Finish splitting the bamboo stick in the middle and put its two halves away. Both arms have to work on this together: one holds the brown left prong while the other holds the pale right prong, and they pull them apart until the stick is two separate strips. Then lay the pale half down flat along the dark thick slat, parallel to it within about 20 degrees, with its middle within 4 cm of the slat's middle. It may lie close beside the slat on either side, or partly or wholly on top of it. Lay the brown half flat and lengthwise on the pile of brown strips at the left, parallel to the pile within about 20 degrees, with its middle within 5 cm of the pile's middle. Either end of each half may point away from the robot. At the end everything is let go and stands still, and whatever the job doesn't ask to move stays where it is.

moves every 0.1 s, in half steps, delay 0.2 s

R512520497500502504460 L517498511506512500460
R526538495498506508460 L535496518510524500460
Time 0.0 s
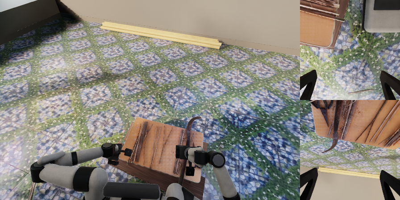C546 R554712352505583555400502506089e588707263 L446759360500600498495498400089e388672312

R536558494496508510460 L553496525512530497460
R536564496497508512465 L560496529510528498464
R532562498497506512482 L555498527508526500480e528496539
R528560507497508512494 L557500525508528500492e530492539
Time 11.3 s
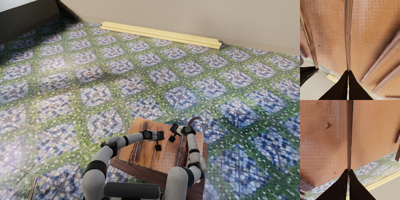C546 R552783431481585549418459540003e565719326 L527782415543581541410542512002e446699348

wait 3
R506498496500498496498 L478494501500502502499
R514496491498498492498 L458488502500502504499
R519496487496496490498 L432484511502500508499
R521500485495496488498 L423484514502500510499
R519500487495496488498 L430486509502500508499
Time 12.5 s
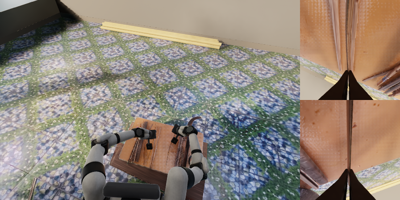C546 R557784426488589543413470539003e567718324 L506779416535584541406532515002e434691347

R516504491497494488498 L446500505502502504499
R514504491496494490498 L450502504502502504499
R510502494498496492498 L460500504502504502499
R510502498500498492498 L470502505502504502499
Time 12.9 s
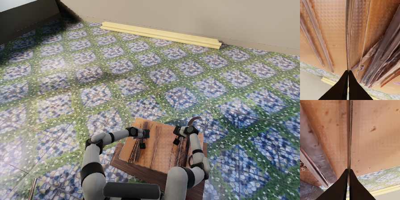C546 R561785424493591541410476538003e569717324 L495779417532585541405529515002e429688346

R510506496498498492498 L478506503
R506506496 L484508503
R504506496 L482510505502502502499
R504504498 L486508503
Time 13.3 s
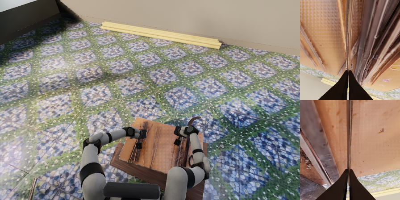C546 R562785424496592540409480536003e569716324 L490780418531586541405527516002e426687345

R504508498 L496510500
R502514498 L502510500
R500516498 L502514500
R498512498 L504512498
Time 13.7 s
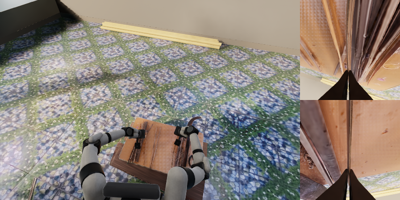C546 R564786423497592540409482537003e569716324 L487781419529586542404525516001e426688345

R494508500 L502512498
R496510500 L504510498
R496510502 L506510500
R498508502 L506508500
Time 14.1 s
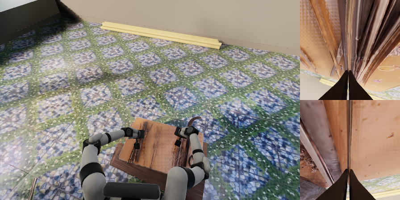C546 R564787423497592539409482536003e569716324 L486783419529586542404524516001e426688345

R498504502 L508506500
L508504500
L506504500
L506502500
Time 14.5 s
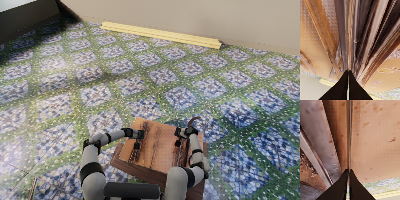C546 R564788422497592539409482536003e568717324 L486783419529586542404524516001e426689345

L506502500
L506502500
hold
hold
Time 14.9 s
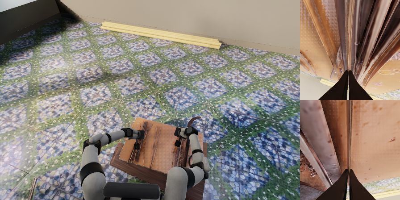C546 R564788423497592539409482536003e568717324 L486784418530586541405525517001e426689345

hold
hold
R498500500500498498514 L500498502500500500514
R500498500500498498505 L500500500500500500506
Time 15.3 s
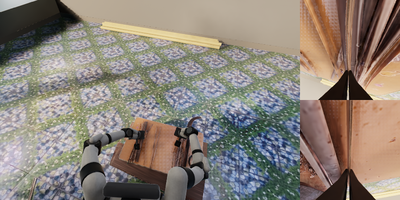C546 R564788423497592539409482536003e568717324 L486784418530586541405525517001e427689345

R498496502500500500506 L500498500500500500506
R500496502
R500486496 L496488494
R500476490 L492476490
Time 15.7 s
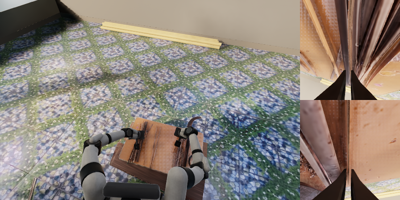C546 R563788423498592539408482536009e569717324 L486784418530586541405525517007e426689345

R503450482500500500514 L487452483500500500515
R513438469498500498514 L469434481500496502515
R518424451498500498531 L453414480500496504532
R521416439498500498524 L449400476502498504525
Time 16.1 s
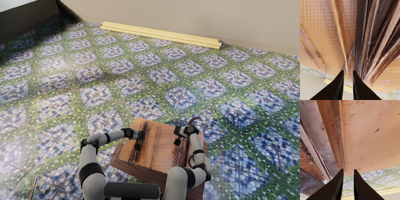C546 R562778421496591540409481536021e573715320 L488776413534585540406528519020e422683343

R521428437498500496529 L447410475502498504530
R517444441498500496517 L452428466500496504517
R510476461498500498509 L469468476498496504510
R511498483 L482492491
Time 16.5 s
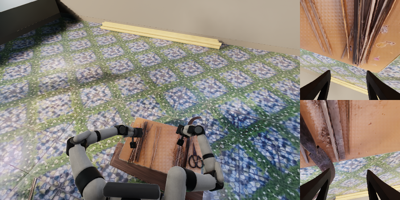C546 R563764412496591540408480535055e582712311 L481760409534585541406528519054e414672338

R506508494 L488502501
R504506496 L492502498
R504506498 L492502498
R502504498 L492502498
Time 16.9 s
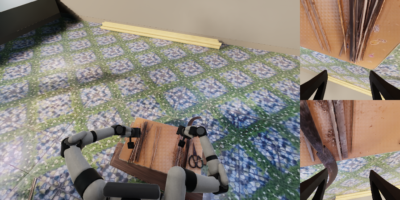C546 R564761409496592540408481535059e585710307 L478757407533585542406528518059e411668335

L494502498
L496502498
hold
hold
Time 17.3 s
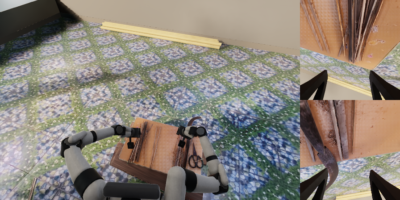C546 R565762408497592540408482535059e585710307 L478758407532585541405527517059e411668335

hold
hold
hold
hold
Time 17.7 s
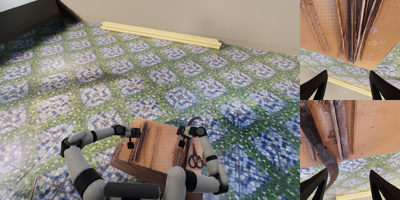C546 R565762408497592540408482535059e585710307 L478758407532585541405527517059e411668335

hold
hold
hold
hold
